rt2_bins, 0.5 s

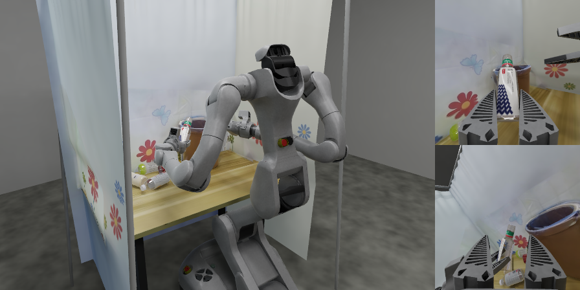R 309 -9 348, 89 46 3, 39 -72 -57, 109. L 374 127 254, 73 -67 -17, -69 -72 -13, 63. Base. Camera -1075 865 820, 78 -52 -34, -55 -83 0

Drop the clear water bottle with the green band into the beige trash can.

0 157 172 138 154 118 143 23 141 120 182 107 93 123 169 128 128 128
